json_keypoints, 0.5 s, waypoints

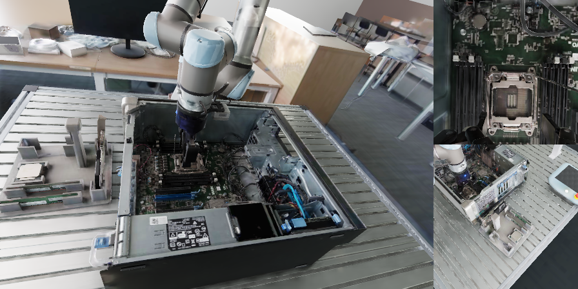R 337 -66 61, 0 0 -100, 100 0 0, 68. Camera 774 -177 505, -70 31 -64, 22 95 22
{"arm": {"points": [336.6, -65.9, 180.5, 292.8, -66.2, 60.5, 380.4, -65.9, 60.5]}}

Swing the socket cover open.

{"arm": {"points": [335.3, -66.5, 155.9, 291.0, -66.8, 36.0, 379.0, -66.6, 35.8]}}
